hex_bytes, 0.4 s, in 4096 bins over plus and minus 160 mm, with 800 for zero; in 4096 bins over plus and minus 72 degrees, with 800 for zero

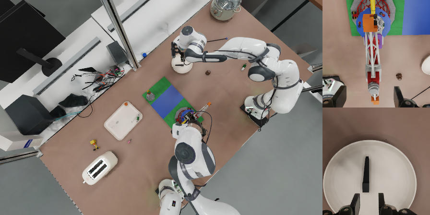R 178 1068 581, 7 100 2, -5 -2 100, 27. L 197 741 36, 35 87 35, -67 -3 74, 65. Camera 1181, 0 99 14, 100 0 0

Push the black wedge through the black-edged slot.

846818829807805805AF47F880280C80D7F88003B8
